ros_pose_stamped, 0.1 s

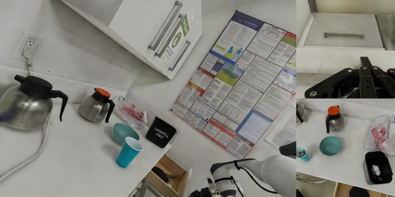R 357 -425 -137, 49 24 -84, -46 89 -2, 0. Camera 62 665 425, 70 -70 -14, -54 -65 53
pose: {position: {x: 0.3574, y: -0.4251, z: -0.1374}, orientation: {x: -0.229, y: 0.932, z: 0.058, w: 0.276}}
gripper: {position: 0.0004}

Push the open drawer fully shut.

pose: {position: {x: 0.4408, y: -0.3855, z: -0.1374}, orientation: {x: -0.224, y: 0.932, z: 0.068, w: 0.278}}
gripper: {position: 0.0000}
